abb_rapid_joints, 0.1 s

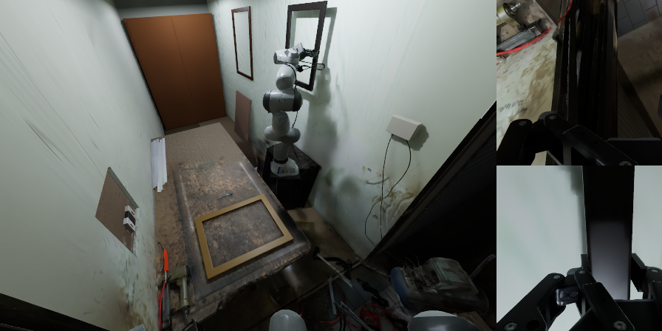R joints -98 -42 -1 -124 -84 129 86, -225 -1000 779, -86 -51 0, 51 -85 8, 42. L joints 3 -63 8 -161 6 125 7, 345 627 389, 46 2 -89, 0 100 3, 87. Camera 60 583 1001, 13 -76 -64, -99 -13 -6
T_ROB_R: MoveAbsJ [-97.9,-41.7,-1.1,-124.4,-84.2,129.4,86.0], vmax, fine, tool0;
T_ROB_R: g_MoveTo 41.6;
T_ROB_L: MoveAbsJ [2.6,-62.9,7.5,-160.9,5.6,125.0,6.6], vmax, fine, tool0;
T_ROB_L: g_MoveTo 87.1;

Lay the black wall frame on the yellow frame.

T_ROB_R: MoveAbsJ [-97.8,-41.6,-1.0,-124.1,-84.1,129.4,86.1], vmax, fine, tool0;
T_ROB_R: g_MoveTo 1.3;
